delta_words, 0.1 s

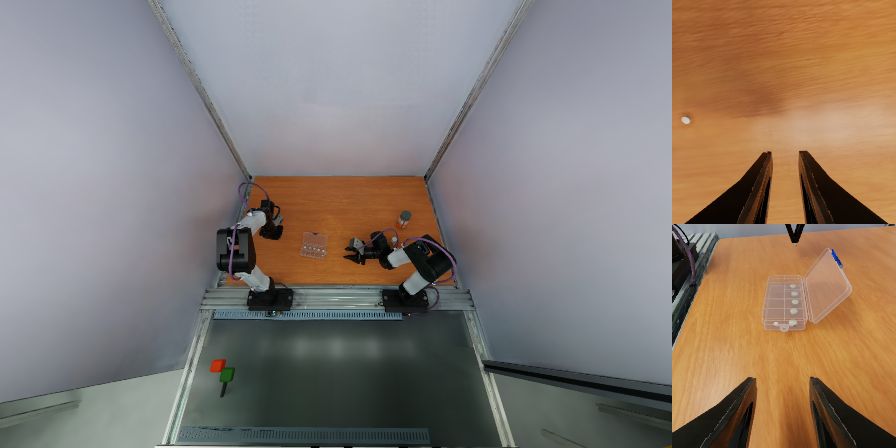R 51 907 364, -90 42 15, 17 2 98, 36. L -311 914 454, -1 100 7, 99 2 -14, 19. Camera 967, 0 86 50, 100 0 0

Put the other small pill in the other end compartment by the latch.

R right 0 tipaway 0 open 1 L left 32 away 8 cw 3 tipleft 1 open 1
